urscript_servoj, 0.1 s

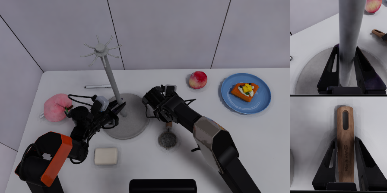R joints 43 141 -130 57 -23 46, 416 -33 20, 48 -7 -87, -13 -99 1, 24. L joints -14 109 -32 -68 -28 6, 413 151 111, 72 -66 -21, -67 -74 0, 18. Camera -4 -5 883, 49 8 -87, 2 -100 -8
servoj([0.7518, 2.4692, -2.2706, 0.9961, -0.4063, 0.8049]) # right
rq_move(191) # right
servoj([-0.2486, 1.8960, -0.5507, -1.1896, -0.4964, 0.1094]) # left
rq_move(204) # left

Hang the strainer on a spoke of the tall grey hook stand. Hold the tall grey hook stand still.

servoj([0.7659, 2.3120, -2.0806, 0.8363, -0.3997, 0.7326]) # right
rq_move(255) # right
rq_move(255) # left
